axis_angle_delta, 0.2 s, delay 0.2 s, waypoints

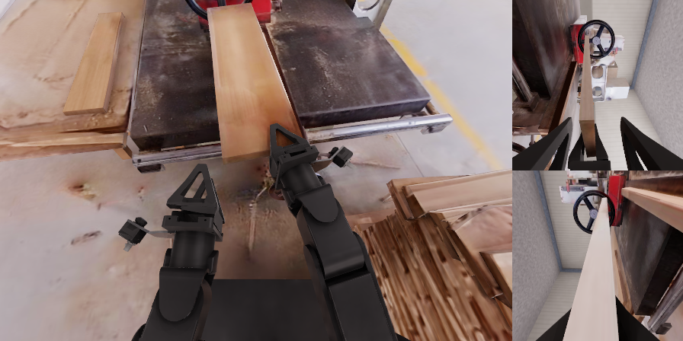R 493 -11 147, 94 35 3, 4 0 -100, 21. L 391 108 157, 100 -4 6, -6 0 100, 49. Base. Camera 218 25 481, 50 0 -87, 0 -100 0

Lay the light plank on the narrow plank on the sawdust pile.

right position: -0.3 2.0 0.1; rotation: -0.04 0.52 0.85 0.1; gripper: 0.0
left position: -0.1 0.1 0.1; rotation: -0.44 -0.43 -0.79 0.7; gripper: 4.9
